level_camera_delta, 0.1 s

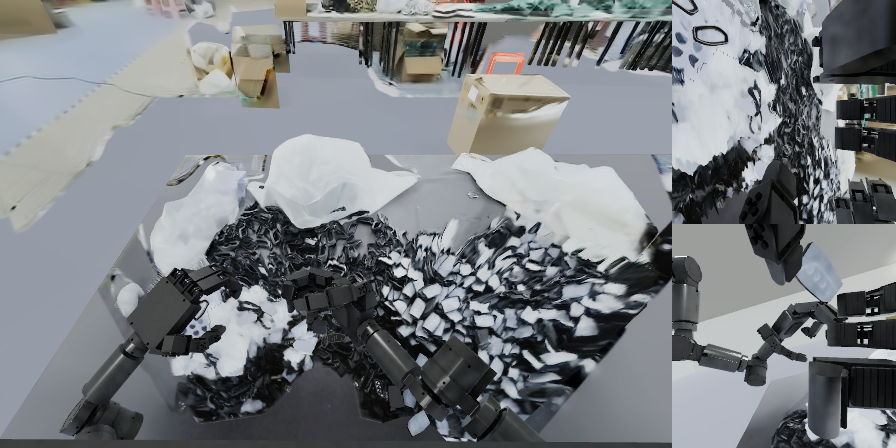R -79 543 339, -92 -30 -24, 38 -70 -61, 43, tips -59 -63 139, -72 -121 139, -41 -124 129, -6 -90 63. L -240 611 361, 50 83 24, 22 -39 90, 58, tips -58 78 132, -68 142 127, -45 168 130, -11 105 32. Base. Camera 831, 0 70 71, 100 0 0

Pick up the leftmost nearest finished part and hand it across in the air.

R500500500500500500499t500501500i500500500r500500500 L554459499511507485501i500500500m500499500 B500500498
